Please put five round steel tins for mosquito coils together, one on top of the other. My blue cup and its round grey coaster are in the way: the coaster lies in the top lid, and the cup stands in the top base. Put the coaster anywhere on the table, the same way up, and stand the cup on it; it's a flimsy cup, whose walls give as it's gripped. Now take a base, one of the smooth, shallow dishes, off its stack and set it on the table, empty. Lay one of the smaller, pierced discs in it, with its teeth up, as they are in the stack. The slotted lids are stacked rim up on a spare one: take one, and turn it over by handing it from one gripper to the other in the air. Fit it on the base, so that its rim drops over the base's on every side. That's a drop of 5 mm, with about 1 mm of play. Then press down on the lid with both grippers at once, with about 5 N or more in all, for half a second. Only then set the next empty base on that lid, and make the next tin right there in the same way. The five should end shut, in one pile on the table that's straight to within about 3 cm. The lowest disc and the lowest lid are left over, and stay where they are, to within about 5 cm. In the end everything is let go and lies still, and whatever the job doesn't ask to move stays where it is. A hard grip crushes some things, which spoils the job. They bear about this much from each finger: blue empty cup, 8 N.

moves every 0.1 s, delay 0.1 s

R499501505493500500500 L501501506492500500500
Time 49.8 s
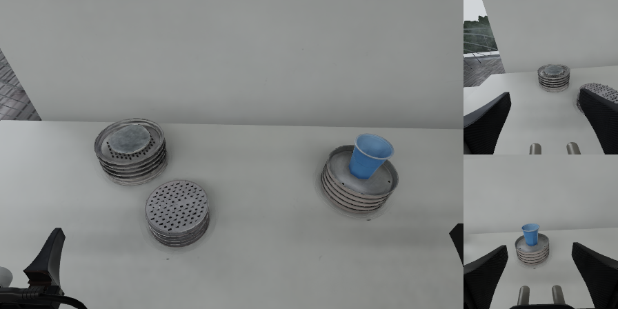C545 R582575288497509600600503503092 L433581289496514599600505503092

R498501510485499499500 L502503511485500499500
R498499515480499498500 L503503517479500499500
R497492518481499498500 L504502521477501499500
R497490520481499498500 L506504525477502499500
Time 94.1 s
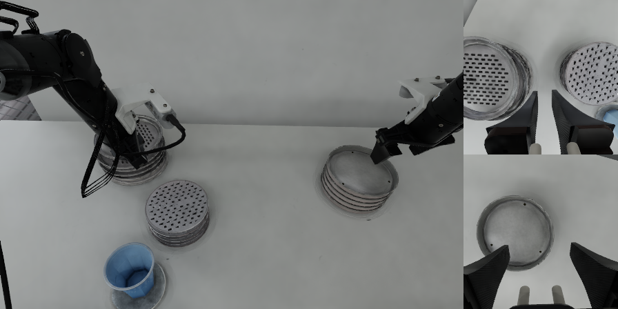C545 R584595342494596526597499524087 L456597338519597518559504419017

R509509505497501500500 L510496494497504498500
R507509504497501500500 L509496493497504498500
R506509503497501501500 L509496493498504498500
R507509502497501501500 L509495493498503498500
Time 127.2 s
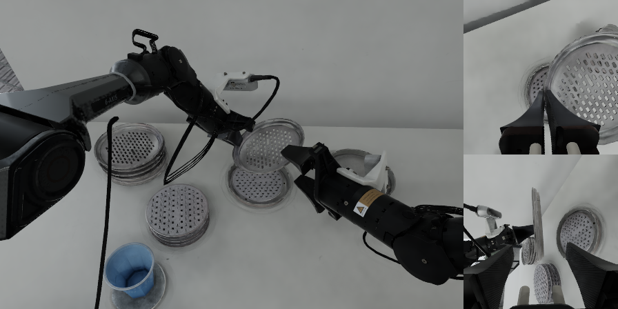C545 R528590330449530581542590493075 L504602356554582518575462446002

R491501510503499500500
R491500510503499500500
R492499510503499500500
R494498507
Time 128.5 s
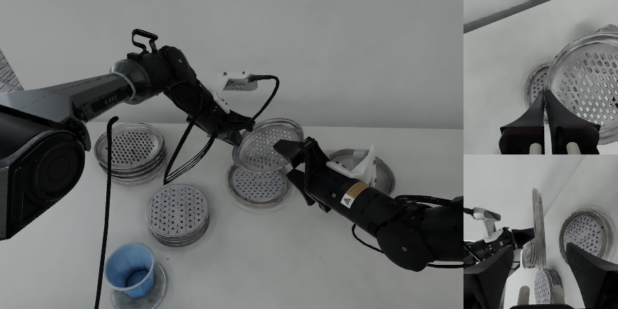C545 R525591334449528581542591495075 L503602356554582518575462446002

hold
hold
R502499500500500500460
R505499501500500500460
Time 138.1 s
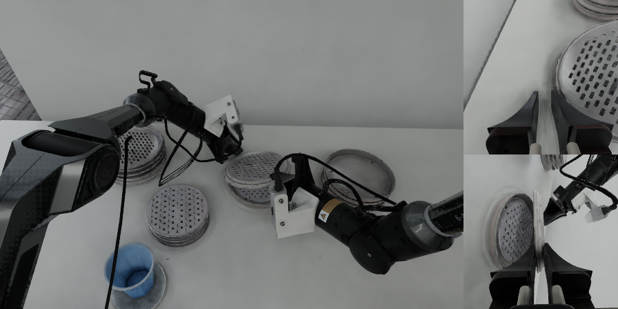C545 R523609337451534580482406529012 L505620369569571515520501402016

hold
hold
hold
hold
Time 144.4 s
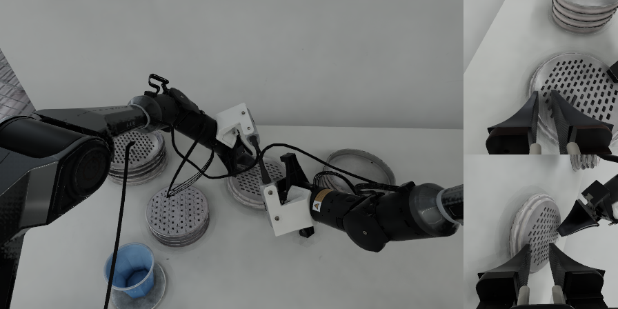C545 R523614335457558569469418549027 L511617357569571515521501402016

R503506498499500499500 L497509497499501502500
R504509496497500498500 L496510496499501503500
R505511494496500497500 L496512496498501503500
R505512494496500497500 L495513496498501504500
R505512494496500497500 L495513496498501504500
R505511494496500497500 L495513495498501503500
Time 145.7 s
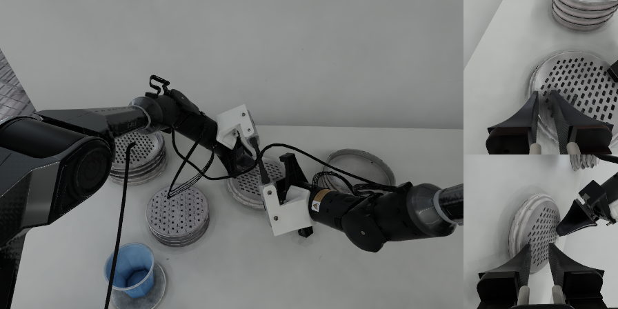C545 R523614335457558569470418549026 L511617357568571516520502402016

R504509495497500498500 L496510497
R504508495497500498500 L497510496
R504508495497500498500 L498509496
R504509495497500498500 L498508496
R504509495497500498500 L498509496
R504508495497501498500 L498508496
R504509495497501498500 L498509496
R504509495497500498500 L498509496
R503509495497500498500 L498508496
R503509495497500498500 L498508496
R504509495497500498500 L498508496
R504508495497501498500 L498509496
R501488499500501500500 L501489498499500499500
R498468503503500502500 L504469500500499497500
R499470502503501503500 L498458501501499500500
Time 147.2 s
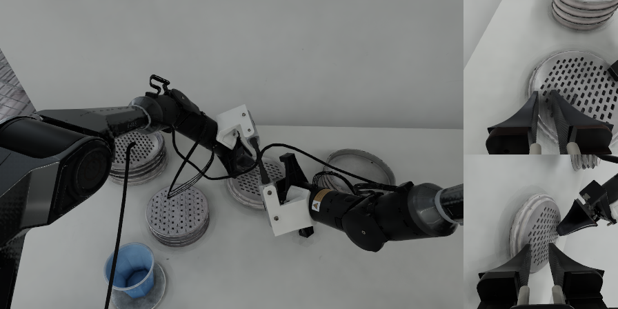C545 R524614334458561568468421551026 L511617357567572515520502402016

R497471504504501504500 L494447502504499502500
R495471507506502506500 L493440505506498502500
R498462502502506511500 L491445505506497501500
R501453498498510516500 L489457502503496500500
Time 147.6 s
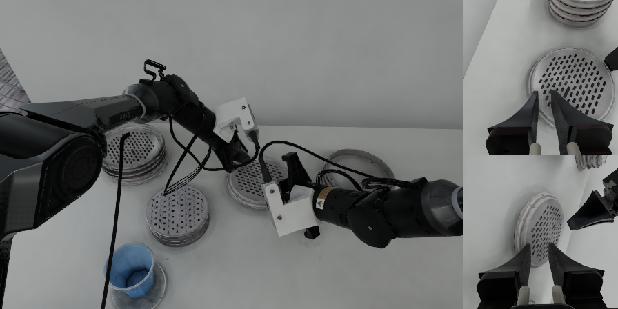C545 R525612332459563566468422554026 L507610356561578515519503402016

R507452497495514519500 L486468499501495500500
R511458498493516518500 L485473498500495500500
R517469503492517516500 L485475497500494501500
R522477507492518514500 L485475497500494501500
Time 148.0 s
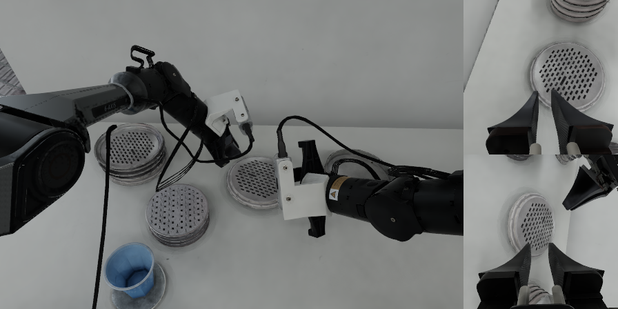C545 R529604329462566565489427568026 L501608354556581514522502402016

R524480511492519513500 L485475497500494501500
R523481513493519512500 L485476498500495500500
R523480515494520512500 L485477498500494501500
R523480516494520512500 L485478498500494501500
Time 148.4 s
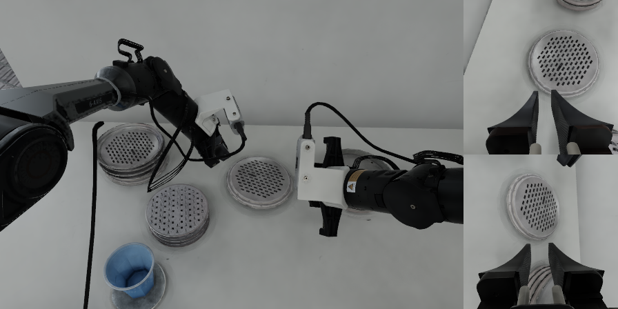C545 R538604330470573561510438578026 L495606351551585513526500403016

R523481515494521512500 L486478497500494501500
R523482515494521512500 L485479497501494501500
R523482515495521512500 L485480497501494501500
R523483514495521511500 L485480497501494502500
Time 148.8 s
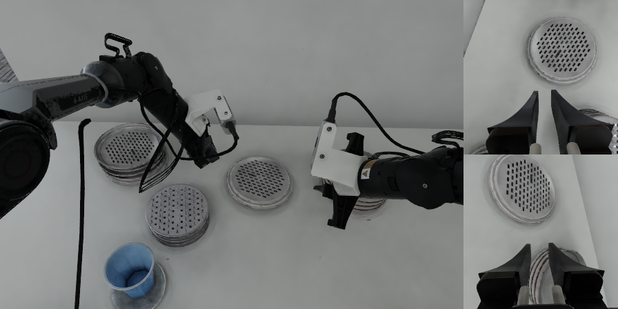C545 R548604331479580557536452580026 L488605348545588513530499405016

R523483514496522511500 L485481498501494502500
R523483514495522510500 L485482498500494502500
R524484514496521510500 L484483498500494502500
R524485514496521509500 L484483497500493502500
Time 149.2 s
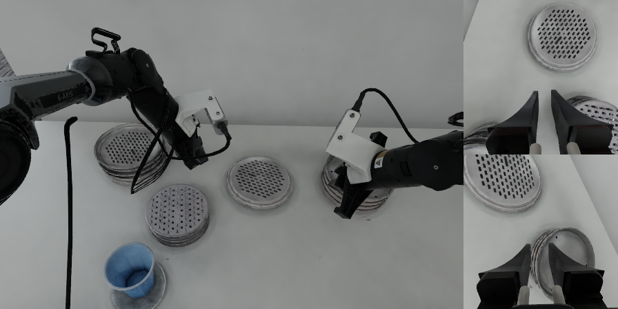C545 R555603333485584553555463575026 L483605346540591512534498406016

R524487513495521509500 L484484497501493502500
R523488513495522509500 L484484498501493502500
R524490512495522509500 L484485498501494502500
R524490512495522509500 L484485498501494503500
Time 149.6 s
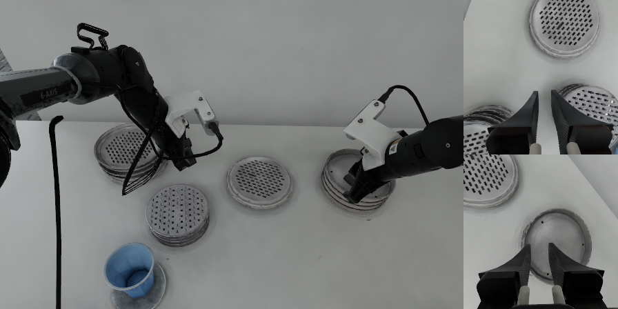C545 R563602334491588547574474562026 L477604344534593512539497408016

R524491512495522509500 L484486497501494503500
R524491512495522508500 L484486498501493503500
R523491511495523508500 L484487498501493503500
R523491510495523508500 L484488498501493503500
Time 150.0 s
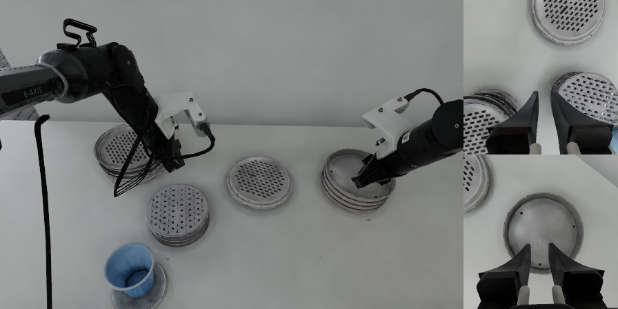C545 R571603336496592540588485544026 L471603341528595511543498410016

R524491510495523508500 L483488497501494503500
R524491509495522507500 L483488497501494503500
R523491508495521506500 L484489498501494503500
R519491508496519506500 L487489499501494503500
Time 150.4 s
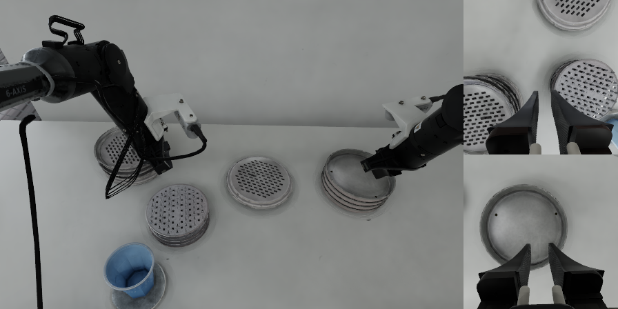C545 R579603338500595531597493522026 L466602339523597511548498412016

R516491507498516505500 L489490500501495502500
R510491506500510503500 L493490502502496501500
R508490505501508503500 L494490502502496501500
R508490505501508503500 L494491503502496501500
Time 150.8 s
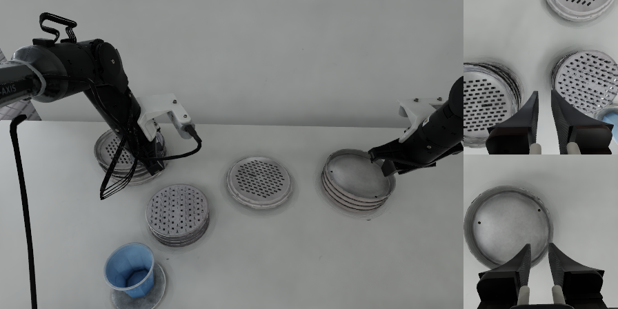C545 R584603338501596527600497509026 L463602337520598510550499413016

R509490506500509503500 L494491502502496501500
R509490506500509503500 L494491502502497501500
R508490505500509503500 L493491502502497501500
R507490504501507502500 L494491503502497500500
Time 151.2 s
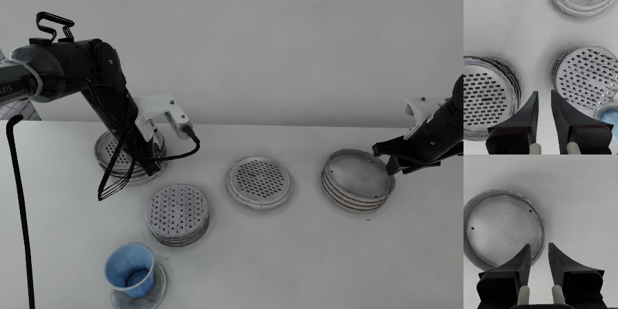C545 R587603339501597524600498500026 L461601337517598510552500414016

R504490504501505502500 L496491503502497500500
R502490504502503501500 L498492504502497500500
R500490504503501501500 L499492504503498500500
R500490504503501501500 L500491504503498499500
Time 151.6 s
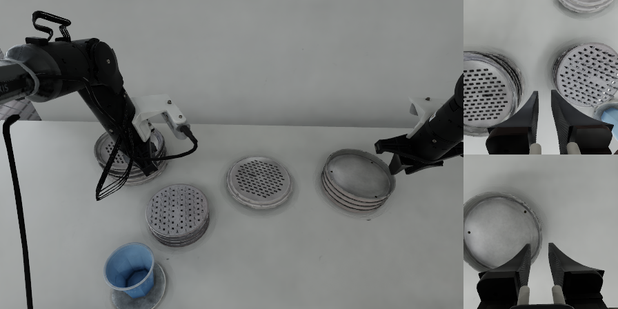C545 R587603339502597523600499497026 L460601337516598510553500415016

R500490504503501501500 L500491505503499499500
R500490504503501501500 L500493504
R500491503 L501495504
R500492502 L501496503
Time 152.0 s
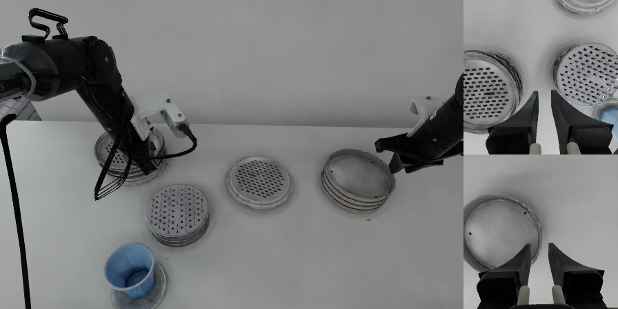C545 R588603340501597524600500496026 L460600337516598511553500415016

R500494501 L501497502
R500496501 L501498502
hold
hold
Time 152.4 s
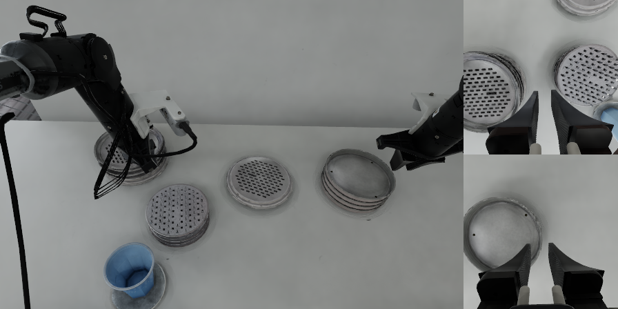C545 R588601340501597525600500496026 L460599337517598512553501415016

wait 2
R500508503
R501514506
R501518509
R501520510
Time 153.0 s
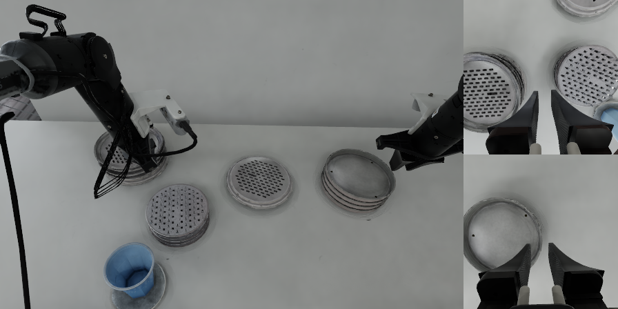C545 R588603341501597524600500495026 L460599337517598512553501415016

R501516508
R501514506
R500513504
R500514503
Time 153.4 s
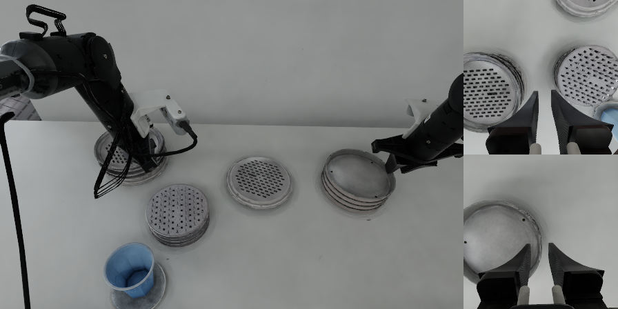C545 R588606343501597525600500495026 L460599337517598512553501415016

R500515501
R500515501
R500513500
R500510500
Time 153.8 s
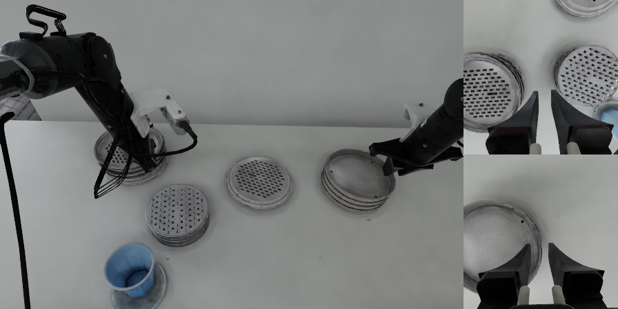C545 R588609343501597525600500495026 L460599337517598512553501415016

R500508500
R500506500
R500506500
R500505500
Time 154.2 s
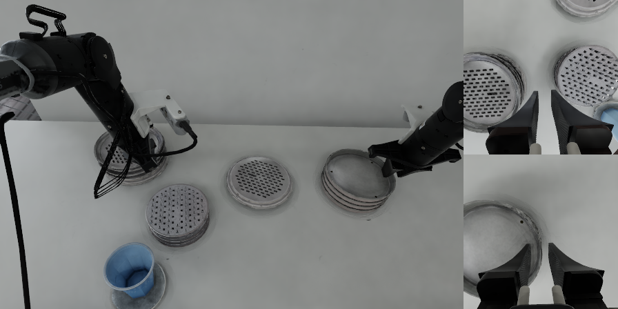C545 R588610343501597525600500495026 L460599337517598512553501415016

R500503500
hold
hold
hold
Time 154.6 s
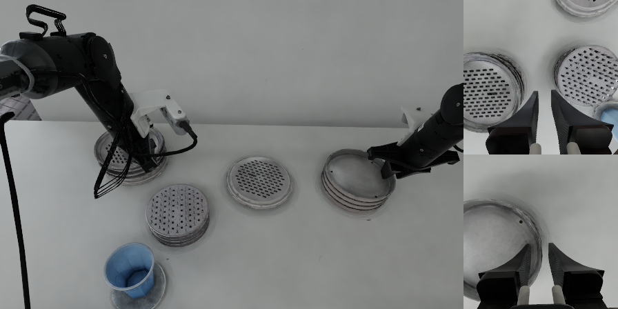C545 R588611343501597525600500495026 L460599337517598512553501415016

hold
R500500500500500500474
R500500500500500500474
R500500500500500500487
hold
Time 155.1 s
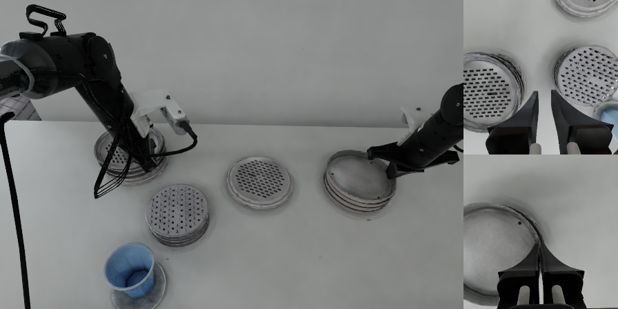C545 R588611343501597525600500495002 L460599337517598512553501415016

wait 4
R500493500
R500486500
R484477502501496500499
R469469505502492500499
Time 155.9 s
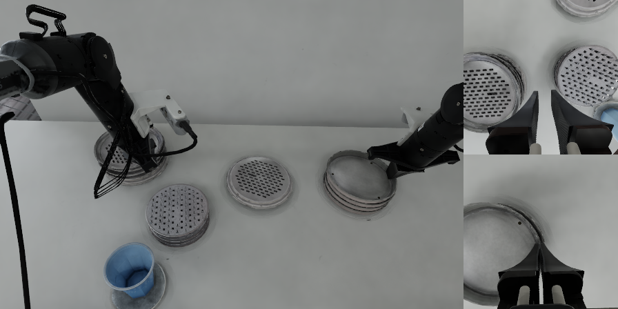C545 R587609343500597524600500497002 L460599337517598512553501415016

R457473508502489500499
R452480509502488500499
R457487507501489500499
R457492506501490500499
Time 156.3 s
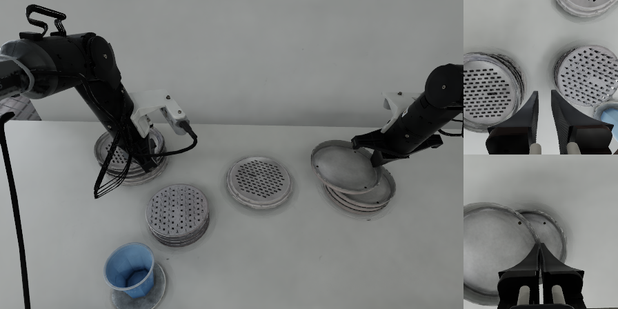C545 R574604346497596527600500509002 L460599337517598512553501415016

R456495506500489500499
R459495507500490500499
R458496507500490500499
R456496507501490500499
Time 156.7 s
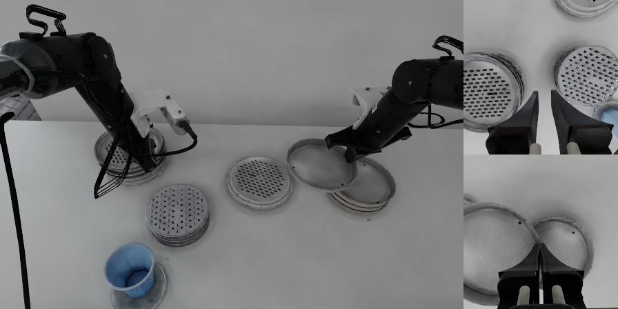C545 R561604348494596526598500520002 L460599337517598512553501415016

R458496507501491500499
R457499507500491500499
R459501506500491500499
R462501506500492500499
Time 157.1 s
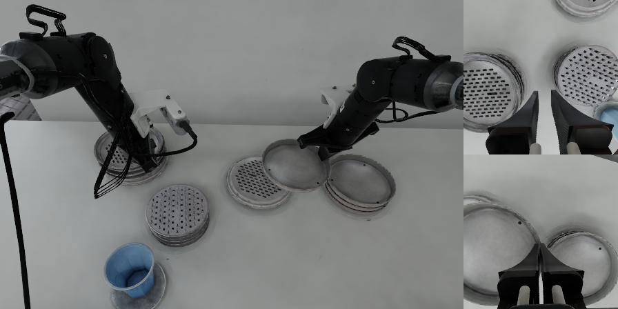C545 R546606351491597525595500532002 L460599337517598512553501415016

R473498503500494500499
R477498503500496500499
R480498503501496500499
R481498503501497500499
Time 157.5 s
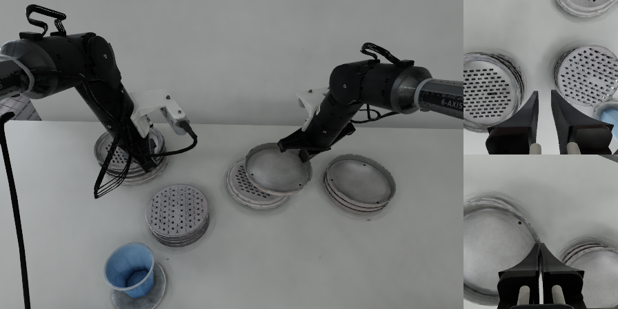C545 R540609352491597523593500536002 L460599337517598512553501415016

R483498502501497500499
R485495502501497500499
R487494502
R489493502501498500499
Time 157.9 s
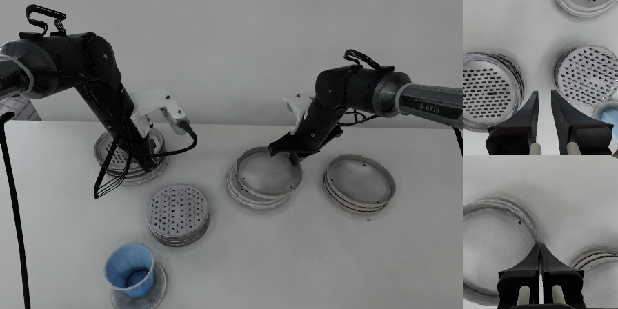C545 R535612353490597522592500539002 L460599337517598512553501415016

R489493502
R489492501501498500499
R491491501
R493490500
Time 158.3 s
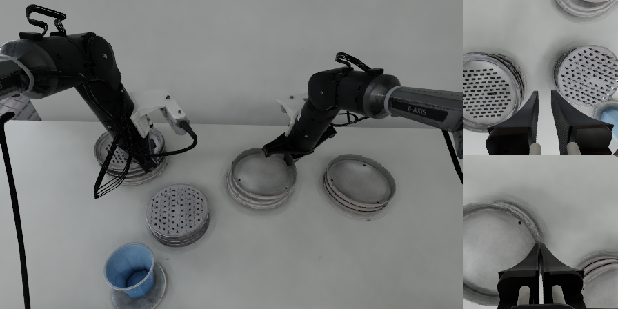C545 R533613353490597522592500540002 L460599337517598512553501415016

R495489500
R497488500
R497488500
R497488500
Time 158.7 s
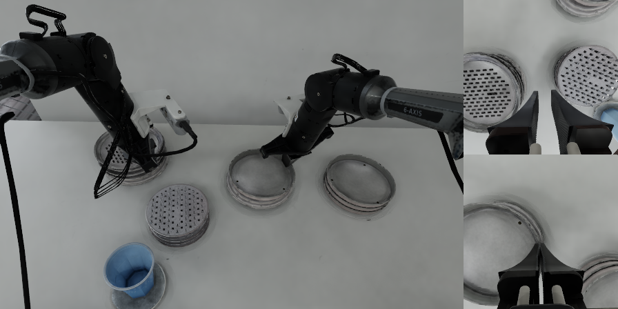C545 R533613353490597521591500541002 L460599337517598512553501415016

R498489500
R499490501
R499493501
R500496501
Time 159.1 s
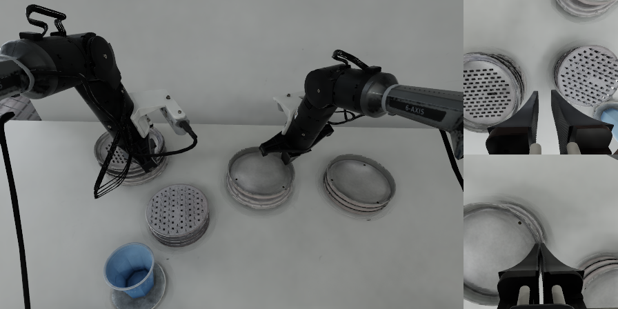C545 R532611353490597522591500541002 L460599337517598512553501415016

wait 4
R500505500
R499509501
R499511501
R498513502
R499515502
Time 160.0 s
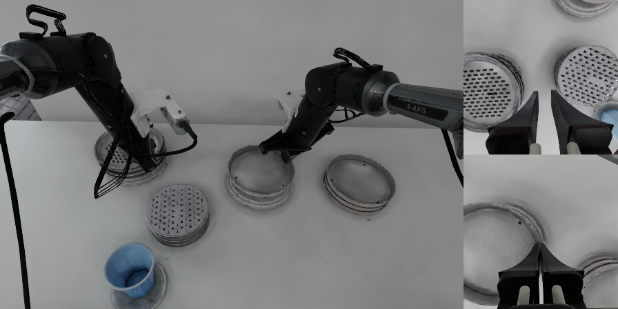C545 R532611353490597523591500541002 L460599337517598512553501415016

R499517501
R499517501
R499513501
R499510501
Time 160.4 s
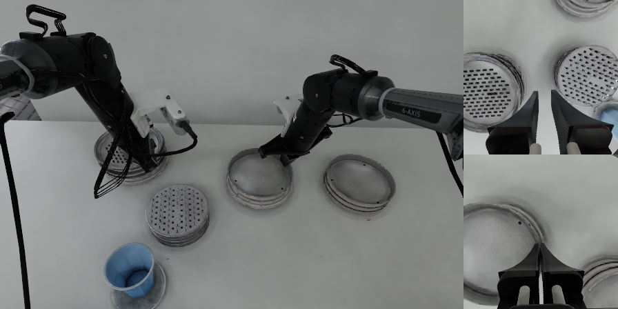C545 R532614353490597523591500541002 L460599337517598512553501415016

R500508501
R500507501
R500507501
R500506500
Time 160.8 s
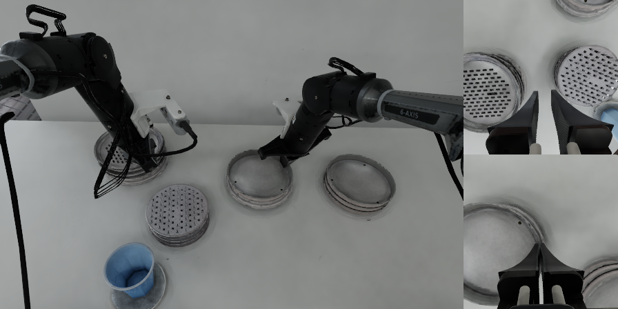C545 R532615353490597523591500541002 L460599337517598512553501415016

R500504500
hold
hold
hold
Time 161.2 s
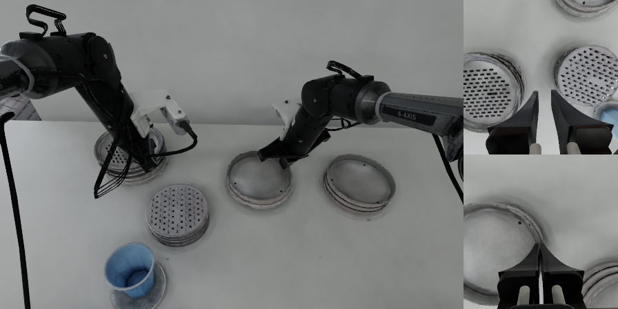C545 R532616354490597523591500541002 L460599337517598512553501415016

hold
R500500500500499500540
R500500500500500500540
R500500500500500500540
R499500500500500501534
R500500500500499500520
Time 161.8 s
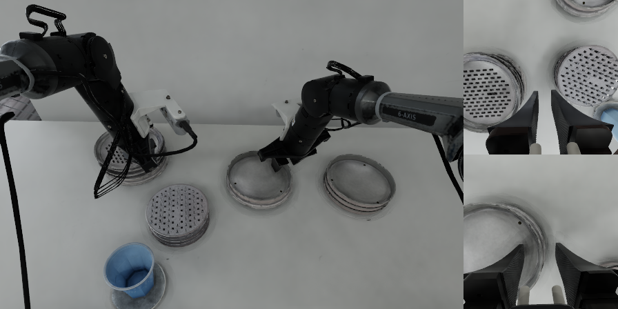C545 R532616354490597523591500541061 L460599337517598512553501415016

R500500500500499500508
hold
hold
hold
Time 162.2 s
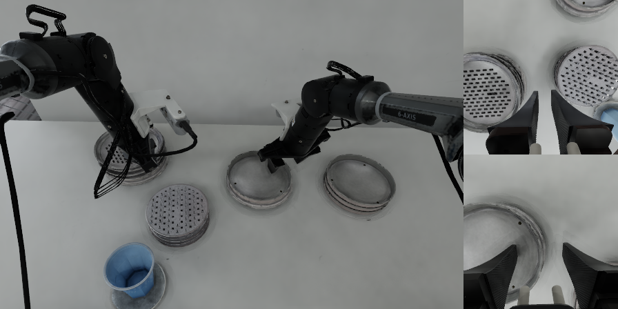C545 R532616354490597523591500541065 L460599337517598512553501415016

R499493499
R499486499
R495478494502496500500
R491470489505492500500
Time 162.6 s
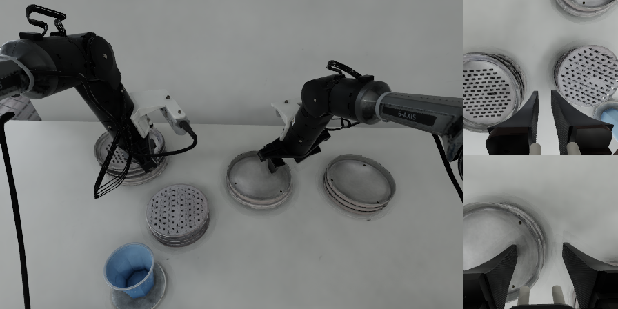C545 R532615353490597523591500542065 L460599337517598512553501415016

R487472487509486500500
R486481485511482499500
R485489487512480499500
R485492488513479499500
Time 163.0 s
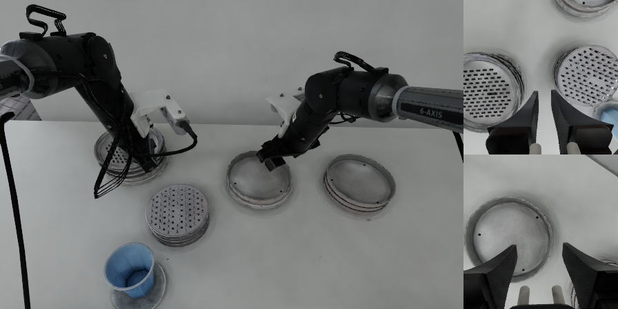C545 R527608348485594529582495557065 L460599337517598512553501415016

R484492488514479499500
R482491488515479499500
R481491488516480499500
R481491489516480499500
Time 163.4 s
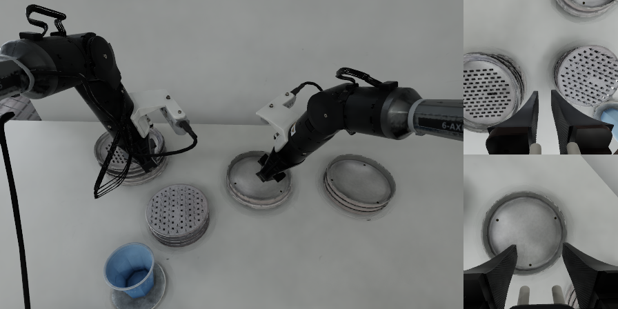C545 R522607342478590538564484575065 L460599337517598512553501415016

R481491489516480499500
R482491490517480499500
R482490490517480499500
R481490490518481499500
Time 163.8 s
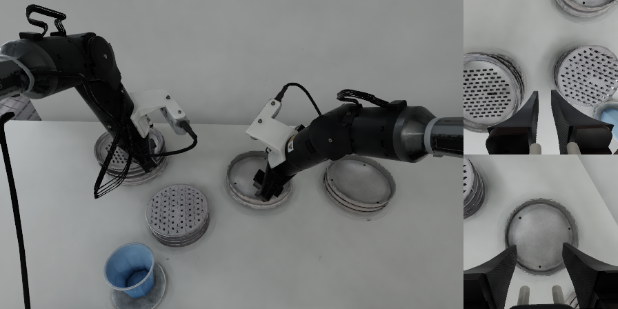C545 R518606337471585544547472584065 L460599337517598512553501415016

R480490490518481499500
R479490490518482500500
R480490490519481499500
R480490490519481499500
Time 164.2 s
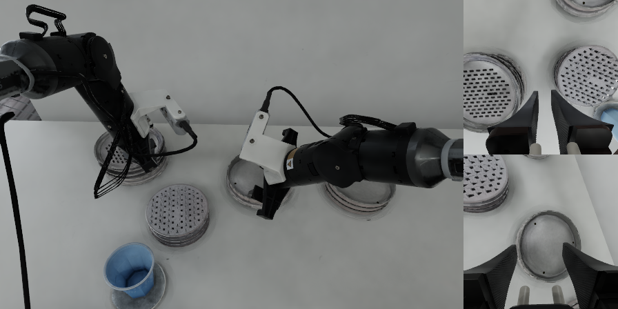C545 R513604332463578550527458586065 L460599337517598512553501415016

R479489490520482499500
R479489490520482500500
R478488489521482500500
R478488489521482500500
